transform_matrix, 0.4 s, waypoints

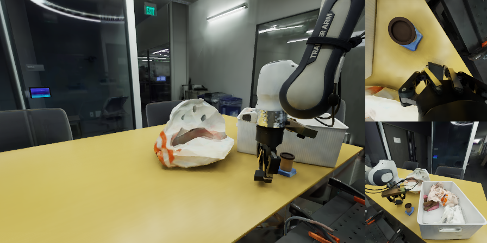R 333 96 29, -1 1 -100, -83 56 1, 46. Camera 2 560 341, 86 -45 -25, -46 -89 -1
matrix: -0.558 -0.830 -0.010 0.333 -0.830 0.558 0.007 0.096 0.000 0.012 -1.000 0.029; gripper: 0.046

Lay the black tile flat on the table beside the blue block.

matrix: -0.554 -0.833 0.001 0.337 -0.833 0.554 0.009 0.095 -0.008 0.004 -1.000 0.015; gripper: 0.006
